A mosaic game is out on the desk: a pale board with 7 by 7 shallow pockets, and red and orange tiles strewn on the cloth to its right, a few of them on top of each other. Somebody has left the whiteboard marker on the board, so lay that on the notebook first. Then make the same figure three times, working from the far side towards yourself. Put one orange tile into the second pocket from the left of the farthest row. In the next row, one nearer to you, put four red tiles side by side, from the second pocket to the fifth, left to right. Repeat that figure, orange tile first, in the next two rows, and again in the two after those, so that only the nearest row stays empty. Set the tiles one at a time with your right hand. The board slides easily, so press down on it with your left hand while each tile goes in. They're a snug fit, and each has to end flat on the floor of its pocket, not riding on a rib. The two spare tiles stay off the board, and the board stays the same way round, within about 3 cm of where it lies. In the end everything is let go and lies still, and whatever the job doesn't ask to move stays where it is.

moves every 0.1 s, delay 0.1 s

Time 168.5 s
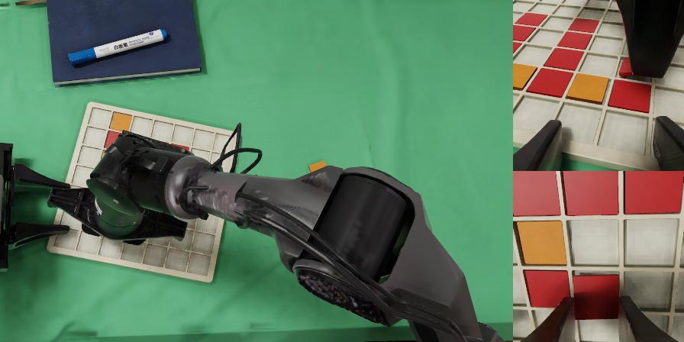C571 R477714299487599498597513480024 L461714305594534507508499400050

R504503504507500493500 L476551500498500524500
R504503504506501494500 L476551500498500524500
R503502504504501496500 L476551500498500524500
R503502504502500497500 L476551500498500524500
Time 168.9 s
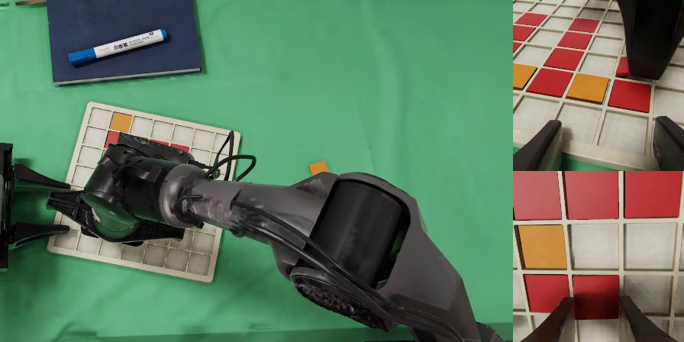C571 R477714299489599503597511480024 L461714305594534507508499400050

R503502504 L477551500498500524500
R503502503 L476551500498500524500
R503502503 L476551500499500524500
R502502503 L477551500498500524500
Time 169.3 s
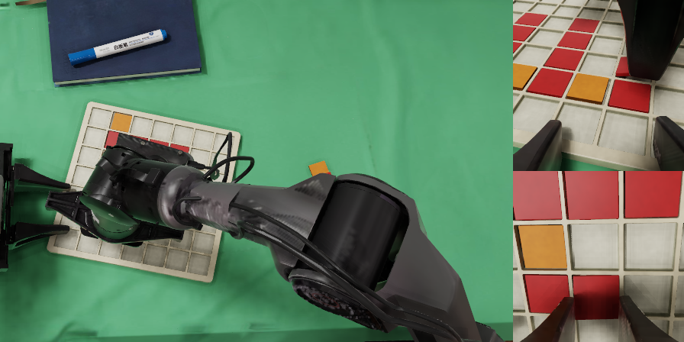C571 R477714299490599504598510481024 L461714305594534507508499400050

R502501503 L476551500498500524500
R502501503 L476551500498500524500
R502501503 L476551500498500524500
R502501503 L476551500499500524500
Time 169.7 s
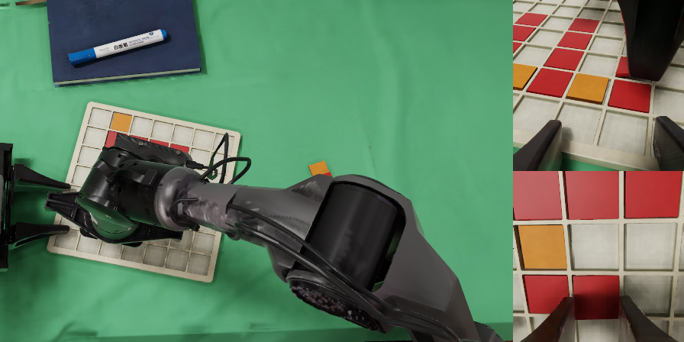C571 R477714299491600504598509481024 L461714305594534507508499400050

R502501503501501500514 L476551500498500524500
R502501503501501500511 L476551500498500524500
R501500502500501500505 L476551500498500524500
R498497497 L476551500498500524500
